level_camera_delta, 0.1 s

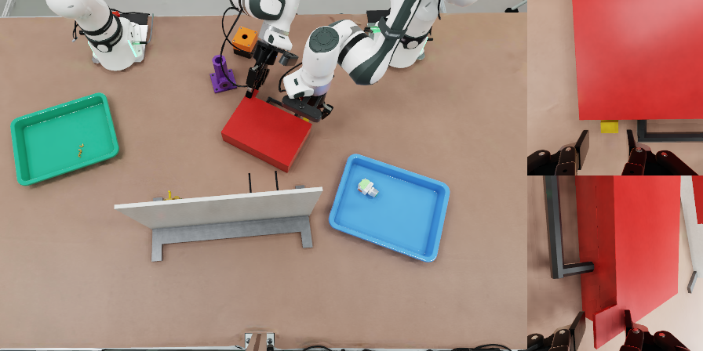R -56 989 647, -36 67 -65, -32 -74 -59, 45. L 136 983 560, 0 100 0, -87 0 50, 44. Camera 1043, -1 94 33, 100 1 0

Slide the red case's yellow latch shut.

R501502499501499500501 L492514498500498499501
